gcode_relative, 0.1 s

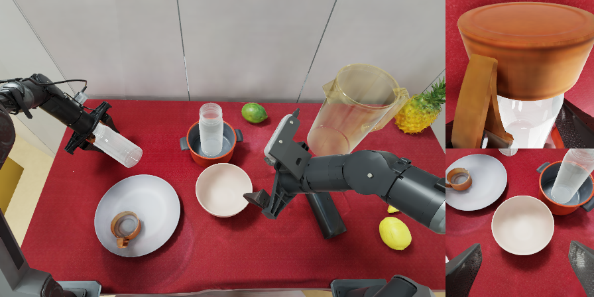R 228 -91 215, 32 56 -76, 86 -50 0, 90. L 423 318 59, 4 -37 -93, 80 -54 25, 63. Camera -2 -1 702, 53 -2 -85, -1 -100 2

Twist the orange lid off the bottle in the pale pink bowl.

T1 G91 G1 X0.0 Y0.0 Z0.0 A0.0 B0.0 C0.0 S90.0
T2 G91 G1 X0.2 Y-9.3 Z9.7 A1.5 B-1.7 C-1.5 S51.6
